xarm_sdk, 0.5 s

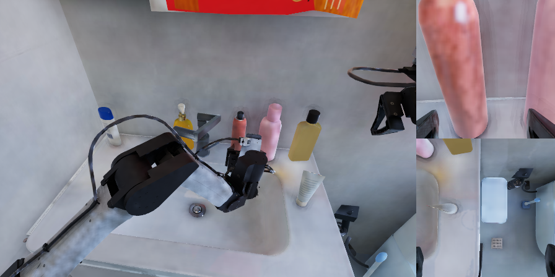R 278 -360 307, 44 -1 -90, -2 -100 0, 98. L 468 -94 69, 99 -2 -10, -3 -100 -6, 69. Camera -79 -21 554, 77 7 -63, 8 -100 0
right.set_servo_cartesian([278.0, -359.6, 306.5, 179.9, -26.0, -1.0])
right.set_gripper_position(850)
left.set_servo_cartesian([468.4, -94.3, 68.9, -151.9, -83.2, -29.4])
left.set_gripper_position(601)

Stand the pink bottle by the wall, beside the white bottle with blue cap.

right.set_servo_cartesian([278.0, -359.6, 306.6, 179.9, -26.0, -1.0])
left.set_servo_cartesian([440.1, -157.1, 133.7, -177.0, -86.2, -10.0])
left.set_gripper_position(850)
